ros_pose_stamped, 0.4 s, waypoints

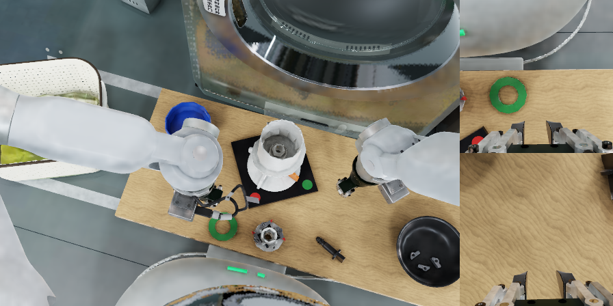R 442 -175 187, 1 3 -100, -71 70 1, 31. L 298 136 303, 0 0 -100, 2 100 0, 23. Camera 105 22 1264, 31 8 -95, 26 -97 0
right_pose: {position: {x: 0.4417, y: -0.1751, z: 0.1875}, orientation: {x: -0.386, y: 0.923, z: 0.010, w: 0.011}}
right_gripper: {position: 0.0310}
left_pose: {position: {x: 0.2983, y: 0.1364, z: 0.3033}, orientation: {x: -0.008, y: -1.000, z: -0.001, w: 0.001}}
left_gripper: {position: 0.0230}

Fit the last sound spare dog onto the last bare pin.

right_pose: {position: {x: 0.5410, y: -0.2651, z: 0.1753}, orientation: {x: -0.379, y: 0.925, z: 0.010, w: 0.022}}
right_gripper: {position: 0.0323}
left_pose: {position: {x: 0.2981, y: 0.1365, z: 0.3031}, orientation: {x: -0.008, y: -1.000, z: -0.001, w: 0.001}}
left_gripper: {position: 0.0238}
